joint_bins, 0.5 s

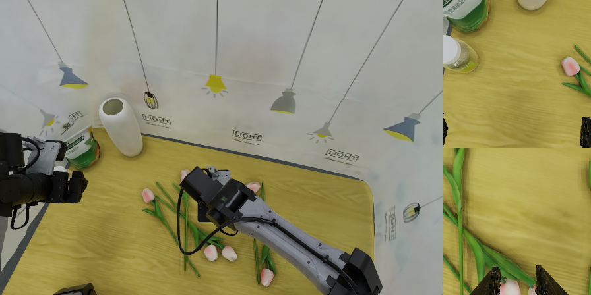R joints 54 106 93 -63 11 46, 262 -1 147, 29 8 -95, 11 -99 -5, 28. L joints 15 69 82 -76 7 12, 257 359 270, 46 0 -89, 1 -100 1, 94. Camera 25 -14 895, 50 1 -87, 7 -100 2

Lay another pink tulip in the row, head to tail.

145 182 187 110 101 145 77 128 128 128 128 128 128 255
